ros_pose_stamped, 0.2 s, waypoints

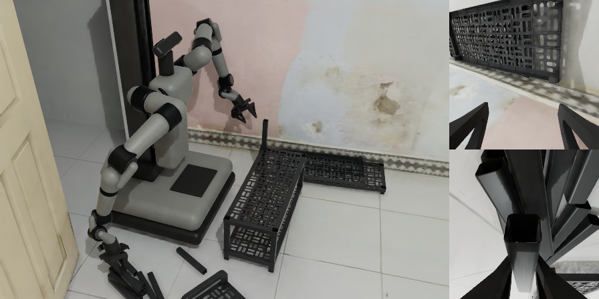R -22 -493 91, 36 -18 -91, 46 89 1, 22. L 202 459 284, 58 3 -81, -81 -3 -58, 66. Camera 732 -1462 1451, -27 78 -56, 94 33 0
right_pose: {position: {x: -0.0218, y: -0.4930, z: 0.0907}, orientation: {x: 0.232, y: 0.950, z: -0.046, w: 0.203}}
right_gripper: {position: 0.0217}
left_pose: {position: {x: 0.2023, y: 0.4588, z: 0.2840}, orientation: {x: -0.685, y: 0.662, z: -0.211, w: 0.222}}
left_gripper: {position: 0.0661}

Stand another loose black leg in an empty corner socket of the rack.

right_pose: {position: {x: -0.0152, y: -0.4956, z: 0.1430}, orientation: {x: 0.226, y: 0.951, z: -0.055, w: 0.205}}
right_gripper: {position: 0.0094}
left_pose: {position: {x: 0.2019, y: 0.4589, z: 0.2841}, orientation: {x: -0.687, y: 0.663, z: -0.206, w: 0.216}}
left_gripper: {position: 0.0658}
